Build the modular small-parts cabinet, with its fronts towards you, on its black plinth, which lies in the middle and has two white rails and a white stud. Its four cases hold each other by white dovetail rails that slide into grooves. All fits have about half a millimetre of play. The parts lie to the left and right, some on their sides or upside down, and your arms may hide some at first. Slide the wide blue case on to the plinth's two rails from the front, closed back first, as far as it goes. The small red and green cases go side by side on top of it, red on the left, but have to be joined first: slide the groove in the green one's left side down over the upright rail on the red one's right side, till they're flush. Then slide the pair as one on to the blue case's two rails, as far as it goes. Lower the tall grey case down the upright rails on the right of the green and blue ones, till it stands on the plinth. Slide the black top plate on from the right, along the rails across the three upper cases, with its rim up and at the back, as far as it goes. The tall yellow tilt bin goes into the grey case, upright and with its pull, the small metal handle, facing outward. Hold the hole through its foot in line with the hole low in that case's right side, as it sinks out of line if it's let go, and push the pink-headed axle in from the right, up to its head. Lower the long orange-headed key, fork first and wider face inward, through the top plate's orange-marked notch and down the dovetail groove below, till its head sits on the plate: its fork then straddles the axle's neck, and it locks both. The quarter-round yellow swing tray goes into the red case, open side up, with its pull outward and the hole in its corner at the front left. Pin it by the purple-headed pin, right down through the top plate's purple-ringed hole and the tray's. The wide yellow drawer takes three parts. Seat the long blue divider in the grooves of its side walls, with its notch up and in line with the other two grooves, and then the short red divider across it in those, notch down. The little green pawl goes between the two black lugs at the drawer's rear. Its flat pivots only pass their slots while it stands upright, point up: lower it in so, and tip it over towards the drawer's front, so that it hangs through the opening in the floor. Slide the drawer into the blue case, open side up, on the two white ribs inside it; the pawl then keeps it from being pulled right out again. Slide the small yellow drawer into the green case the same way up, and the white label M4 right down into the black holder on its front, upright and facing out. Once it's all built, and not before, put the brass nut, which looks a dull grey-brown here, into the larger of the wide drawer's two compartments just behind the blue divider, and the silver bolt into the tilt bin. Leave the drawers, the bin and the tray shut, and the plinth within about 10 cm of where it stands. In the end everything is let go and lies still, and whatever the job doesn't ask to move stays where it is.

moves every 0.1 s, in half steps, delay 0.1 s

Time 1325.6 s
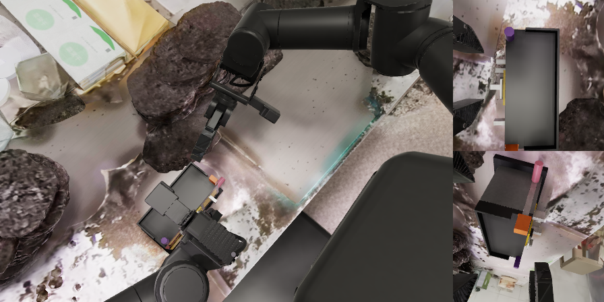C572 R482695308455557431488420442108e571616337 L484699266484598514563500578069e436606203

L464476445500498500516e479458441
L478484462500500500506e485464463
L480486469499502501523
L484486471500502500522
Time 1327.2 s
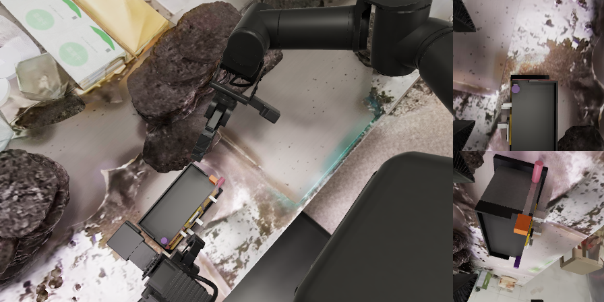C572 R482695308455557431488420442108e571616337 L473691250483598513563500578109e432593183

hold
hold
hold
hold
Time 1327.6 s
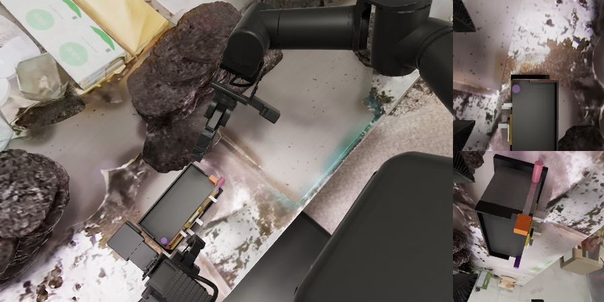C572 R482695308455557431488420442108e571616337 L473691250483598513563500578109e432593183

hold
hold
hold
hold
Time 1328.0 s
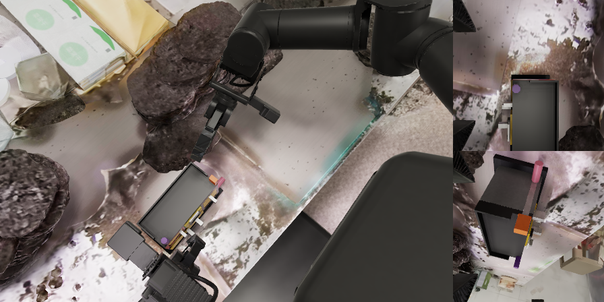C572 R482695308455557431488420442108e571616337 L473691250483598513563500578109e432593183

hold
hold
hold
hold
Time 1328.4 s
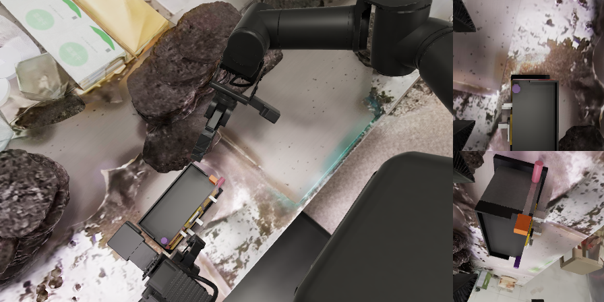C572 R482695308455557431488420442108e571616337 L473691250483598513563500578109e432593183

done
